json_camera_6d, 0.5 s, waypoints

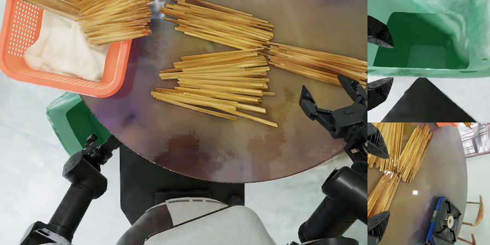R 347 -112 847, -25 -79 56, 96 -27 6, 92. L -327 85 1322, -7 -22 97, 63 75 21, 55. Camera 1040, 3 4 -100
{"right": {"position": [0.347, -0.112, 0.847], "rotation": [-0.104, -0.549, -0.829, 0.962, -0.268, 0.057], "gripper": 0.092}, "left": {"position": [-0.327, 0.085, 1.322], "rotation": [0.776, -0.625, -0.081, 0.626, 0.750, 0.213], "gripper": 0.055}}

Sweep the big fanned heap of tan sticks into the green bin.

{"right": {"position": [0.347, -0.112, 0.847], "rotation": [-0.104, -0.549, -0.829, 0.962, -0.268, 0.057], "gripper": 0.092}, "left": {"position": [-0.330, 0.171, 1.307], "rotation": [0.770, -0.638, -0.008, 0.632, 0.760, 0.149], "gripper": 0.066}}
